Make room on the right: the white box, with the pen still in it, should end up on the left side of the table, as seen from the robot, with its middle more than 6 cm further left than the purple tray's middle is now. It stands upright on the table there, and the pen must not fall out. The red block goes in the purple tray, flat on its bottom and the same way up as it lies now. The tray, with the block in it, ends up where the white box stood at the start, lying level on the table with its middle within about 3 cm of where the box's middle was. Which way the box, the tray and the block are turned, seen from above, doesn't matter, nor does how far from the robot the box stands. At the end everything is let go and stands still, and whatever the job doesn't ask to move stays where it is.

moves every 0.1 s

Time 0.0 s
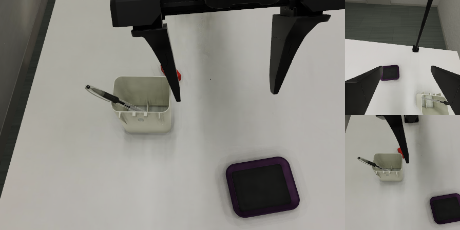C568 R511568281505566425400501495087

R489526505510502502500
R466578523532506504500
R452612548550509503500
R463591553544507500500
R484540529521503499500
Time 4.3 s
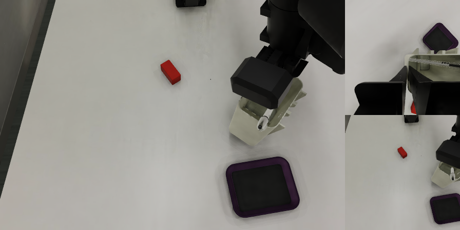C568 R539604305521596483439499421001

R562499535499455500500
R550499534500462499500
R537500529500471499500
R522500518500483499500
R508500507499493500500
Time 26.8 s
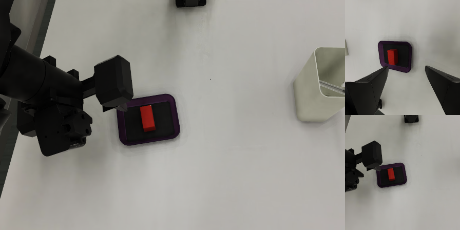C568 R471618297541591503410541487066

hold
hold
hold
hold
hold
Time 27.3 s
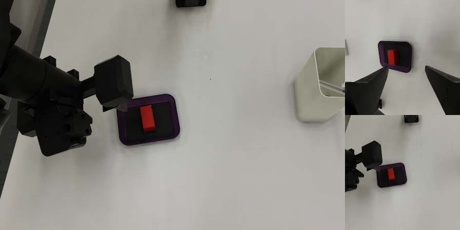C568 R471618297541591503410541487066

done
